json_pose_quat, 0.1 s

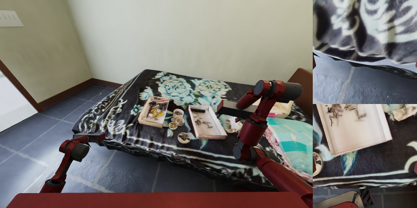R 540 -425 268, 38 -14 -91, -35 -94 0, 92. L 576 421 71, 74 1 -67, -1 -100 -3, 92. Base. Camera 88 2 720, 79 0 -61, 0 -100 0
{"right": {"position": [0.540, -0.425, 0.268], "rotation": [0.037, 0.963, -0.172, 0.203], "gripper": 0.092}, "left": {"position": [0.576, 0.421, 0.071], "rotation": [0.013, -0.913, 0.014, -0.407], "gripper": 0.092}, "base": [0.000, 0.000, 0.000]}

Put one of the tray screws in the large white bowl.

{"base": [0.010, 0.002, 0.010]}
